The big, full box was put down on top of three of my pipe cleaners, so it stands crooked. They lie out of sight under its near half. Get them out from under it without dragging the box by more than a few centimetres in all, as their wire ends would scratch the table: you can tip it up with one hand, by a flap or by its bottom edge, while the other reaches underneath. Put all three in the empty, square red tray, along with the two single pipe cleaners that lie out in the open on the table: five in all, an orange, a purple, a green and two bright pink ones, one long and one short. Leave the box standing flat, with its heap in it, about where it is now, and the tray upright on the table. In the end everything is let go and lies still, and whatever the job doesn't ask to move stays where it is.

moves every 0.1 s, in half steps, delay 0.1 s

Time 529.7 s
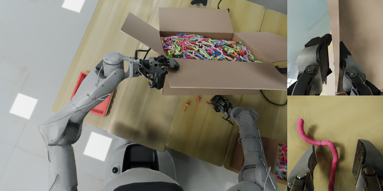C580 R617776294466581548570488570048e619687196 L534660310599510507496578437007e422665246

R500500500500500500460
R500500500500500500460
R500500500500500500473
R500500500500500500493
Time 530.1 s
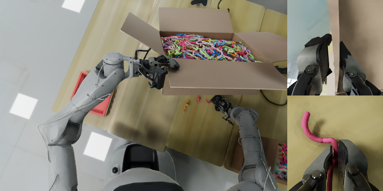C580 R617776294466581548570488570006e619687196 L534660310599510507496578437007e422665246

R500500502500500500495
R500500502500500500495
R500500500500500500495
R484470468
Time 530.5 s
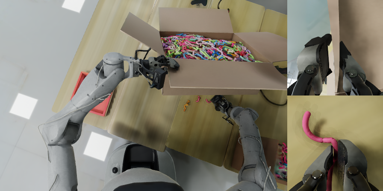C580 R617776294466581548570488570006e620686195 L534660310599510507496578437007e422665246

R465440438
R463430415
R464432411
R462432411496496498495
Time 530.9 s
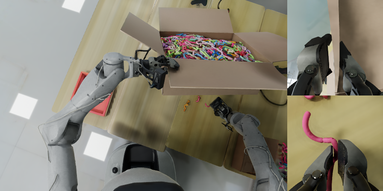C580 R610764284466580550572488569006e627672185 L534660310599510507496578437007e422665246

R462432411496496498495
R481464439494496495495
R497494472494496495495
R501502494
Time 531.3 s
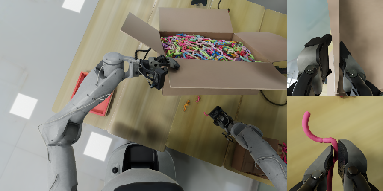C580 R604753272466581548571488570006e631648183 L534660310599510507496578437007e422665246

hold
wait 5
R494506497e500504498
R479518492498500504495e500520496
R451532486497498510495e501542494
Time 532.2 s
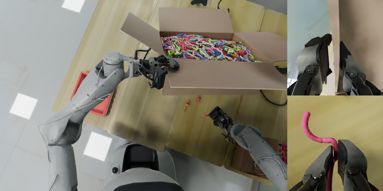C580 R603755270466581547571489570006e631649183 L534660310599510507496578437007e422665246

R417544485494496515495e498564496
R379550488494492519495e493582505
R340546494496486522495e486594519
R303538494495476524495e476600535
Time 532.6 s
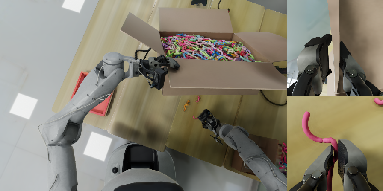C580 R585765266457580541568500573006e630661184 L534660310599510507496578437007e422665246

R275522495498466522495e465598558
R257500497502458518495e455590581
R254480490504450515495e443576598
R267468480509442507495e435556611
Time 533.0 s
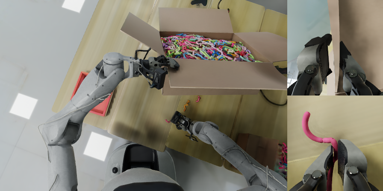C580 R541770262439575525548510587006e623679195 L534660310599510507496578437007e422665246

R294462469514440500495e428532617
R327462460519440494495e427508614
R366468461521444488495e430490607
R403476467522450484495e433478593
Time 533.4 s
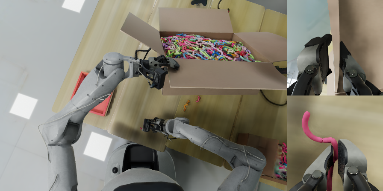C580 R504765254434575505509501600006e610685216 L534660310599510507496578437007e422665246

R432482474520460484495e443474576
R458488483517470488495e456474553
R477494491511482493495e474482531
R492496501506492497495e488492513
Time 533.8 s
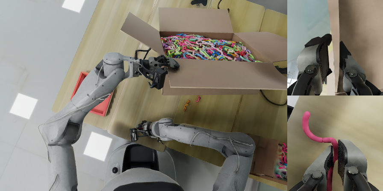C580 R492762248442581498483490598005e600681230 L534660310599510507496578437007e422665246

R498498504
R500498504
R498498504
hold
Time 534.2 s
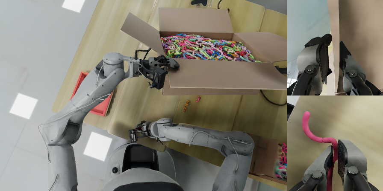C580 R491762249443582498481488597005e598681231 L534660310599510507496578437007e422665246

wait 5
R500528500
R500556500
R503572492
R501570492
R501542494498502500525
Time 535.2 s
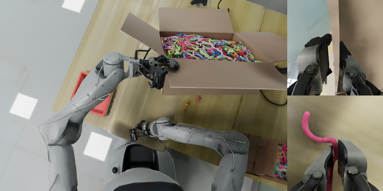C580 R491772250442582499480487597005e596684231 L534660310599510507496578437007e422665246

R499516494498500500525
R498502496498500500519
hold
hold
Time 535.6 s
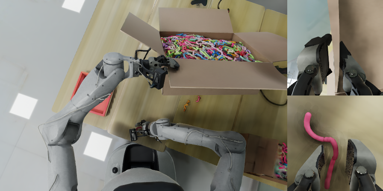C580 R491776249443582499481488597029e595686231 L534660310599510507496578437007e422665246

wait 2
R501458492
R502416486
R504394482502500502517
R509398473502500502517
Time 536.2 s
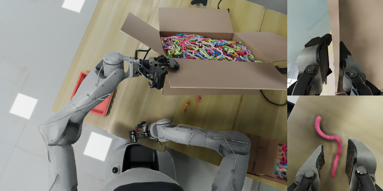C580 R492766246443582498481489598032e598682230 L534660310599510507496578437007e422665246

R512402465502500502526
R512402463502500502518
R506440479502500500510
R502480498
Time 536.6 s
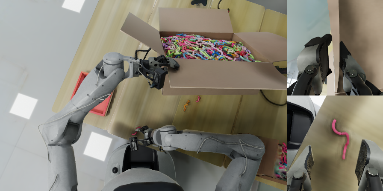C580 R494747239443582498481489598060e605676228 L534660310599510507496578437007e422665246

hold
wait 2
R499498510500504502500e502502496
R499498530497518506500e505510489
R503500559495540509500e511522477
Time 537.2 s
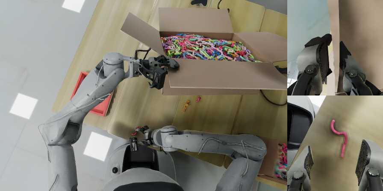C580 R493745240442581500484489598060e606676228 L534660310599510507496578437007e422665246

R517506584491556509500e516532466
R539514603487570511500e519538456
R571526617485582508500e522538446
R607542617483588506500e525536438
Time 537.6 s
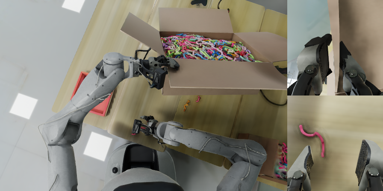C580 R499746260441577521528495596060e609681221 L534660310599510507496578437007e422665246

R643554607482592502500e526532434
R673566588482594498500e526524432
R692570562481590492500e526518434
R697570535481584490500e523512438
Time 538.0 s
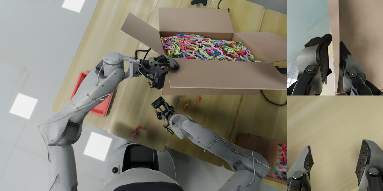C580 R529756281463581546582505557060e614687208 L534660310599510507496578437007e422665246

R686560511483574488500e520506446
R662550492487562488500e517502454
R623536484489546491500e512498465
R574524484493526493500e508498479
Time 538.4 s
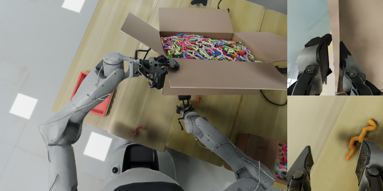C580 R564767284494588548600501510060e618688199 L534660310599510507496578437007e422665246

R531510493496510498500e503500490
R506504497
hold
R500504496
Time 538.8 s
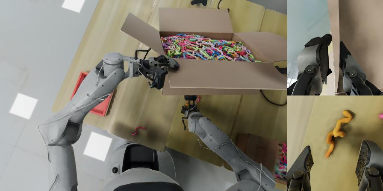C580 R571769283500589546600499502060e618688197 L534660310599510507496578437007e422665246

hold
hold
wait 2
R503514512
R503526527
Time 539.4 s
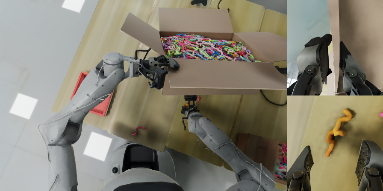C580 R571770283500589546600499502060e618689197 L534660310599510507496578437007e422665246

R502532532502500500505
R502532532502500500505
R502520518500500500460
R499504508500500500460
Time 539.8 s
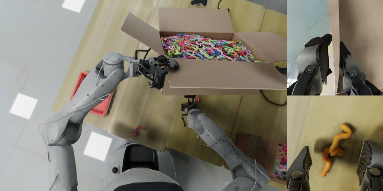C580 R572776288499589546600500502058e615692199 L534660310599510507496578437007e422665246

R498498504502500500460
R500498502502500500467
R500498500500500500478
R498502498498500500483
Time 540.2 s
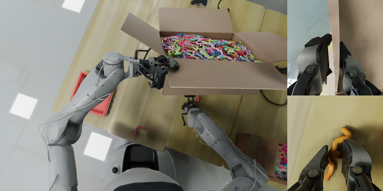C580 R572776289499588547600500502017e614692200 L534660310599510507496578437007e422665246

R500502498498500500484
R500502500500500498484
R500468480
R501436460
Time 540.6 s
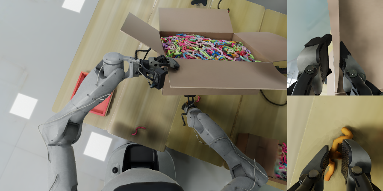C580 R572775288500589546600499502016e615691199 L534660310599510507496578437007e422665246

R501418454
R503416454
R503416454
R503416454
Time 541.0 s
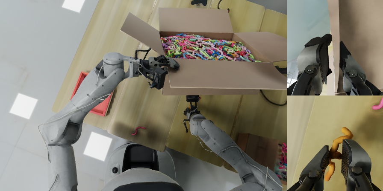C580 R572760278500589546600499501016e622683194 L534660310599510507496578437007e422665246

R503448474
R503482494
hold
hold
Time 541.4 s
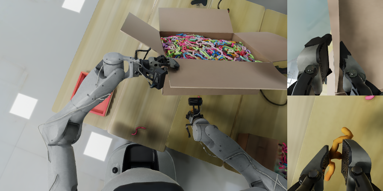C580 R572752274500589546600499502016e625677192 L534660310599510507496578437007e422665246

hold
R494502503500498502490e498502502
R470514513499492506490e491518511
R435528525499482510490e477540526
R400538533498474514490e461558542
R367544537498466516490e443570556
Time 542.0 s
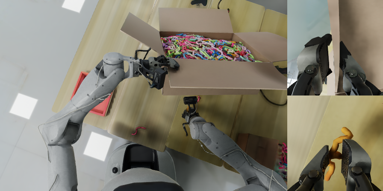C580 R563756276492589545599504511016e622682195 L534660310599510507496578437007e422665246

R337544536498458516490e428572568
R311540531498450514490e411570578
R294530523501442512490e396560585
R285520512505436509490e383546587
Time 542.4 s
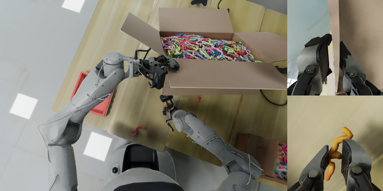C580 R530766282469588536589513543016e607695208 L534660310599510507496578437007e422665246

R291510498508434501490e378530585
R306500488509436495490e374514578
R325490484511438493490e379500569
R351486481513444491490e391490556
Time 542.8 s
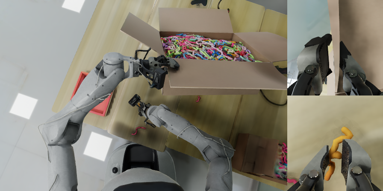C580 R491769280456587522560510579016e584701224 L534660310599510507496578437007e422665246

R383484483513454489490e407486542
R417486487511466491490e430486528
R450488494509480495490e458490517
R480494502504492498490e483494508
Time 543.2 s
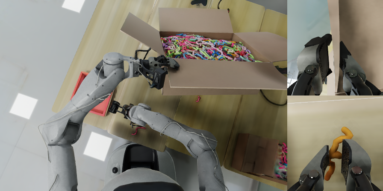C580 R470767276456588515534501594016e567699231 L534660310599510507496578437007e422665246

R496498504
R500498504
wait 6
R500520500
R500542498
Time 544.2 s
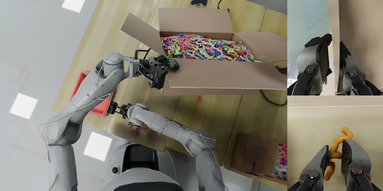C580 R468766277456588516532499595016e565699232 L534660310599510507496578437007e422665246

R502554496
R502554496
R500530496498500498520
R500512496498500498520
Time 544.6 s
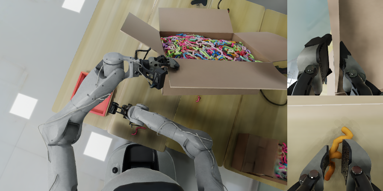C580 R469775277456588516532499595017e563700231 L534660310599510507496578437007e422665246

R498502498500500500516
hold
hold
hold
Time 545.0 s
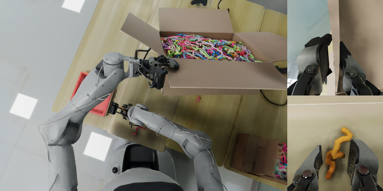C580 R468776277456589515532500595034e563700231 L534660310599510507496578437007e422665246

hold
R501458492
R504414486
R502394480502498502514
R507398473502500502514
R510402463502500500522
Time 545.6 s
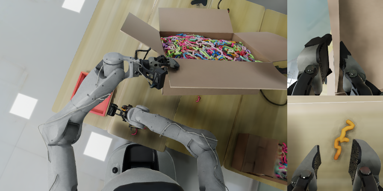C580 R469761272457589515533500595042e568698232 L534660310599510507496578437007e422665246

R510400463502498500516
R504438478502498502509
R500478498
hold
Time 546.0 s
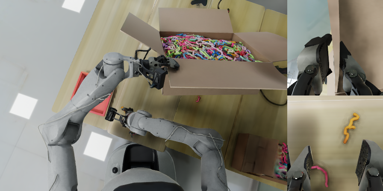C580 R471746267456589516532499595061e573695233 L534660310599510507496578437007e422665246

hold
hold
R507504505498504500500e506500499
R528518515496512502500e525498495
R561536533493524505500e550496488
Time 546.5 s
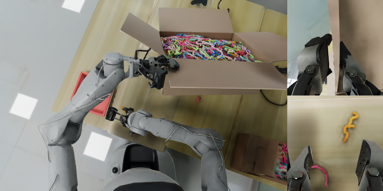C580 R472747267456588516534500594061e575695233 L534660310599510507496578437007e422665246

R599556549491536505500e575494478
R634566562492546503500e590488468
R665570569494554503500e601480459
R699570571498560500500e608472450
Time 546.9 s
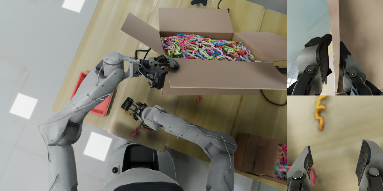C580 R492757278456587524559507581061e589693228 L534660310599510507496578437007e422665246

R732566569502566496500e607464440
R751554559507566493500e602456433
R763540542510564487500e592452430
R761524526510560483500e578448430
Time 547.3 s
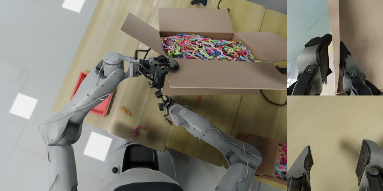C580 R538768292473586544589504546061e609686217 L534660310599510507496578437007e422665246

R742510509512554483500e566450435
R710498498512544483500e551454441
R663496486508532485500e535464456
R596496489505518491500e519478472
